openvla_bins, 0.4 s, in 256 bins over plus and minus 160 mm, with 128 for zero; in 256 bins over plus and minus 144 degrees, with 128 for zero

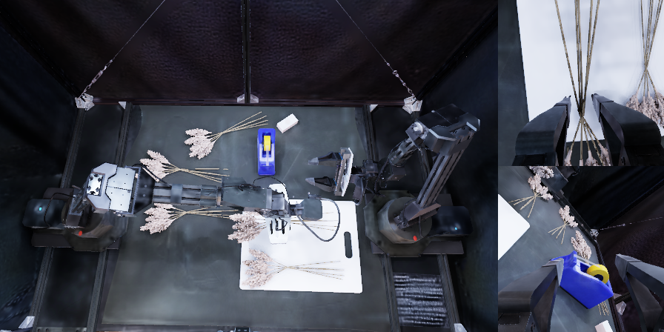R 183 17 902, -100 -3 -3, 4 -83 -55, 54. L 97 154 859, 33 36 87, -1 93 -38, 21. Camera 971, 0 -34 -94

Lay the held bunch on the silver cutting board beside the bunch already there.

130 127 127 91 128 127 255 173 164 170 127 129 128 0
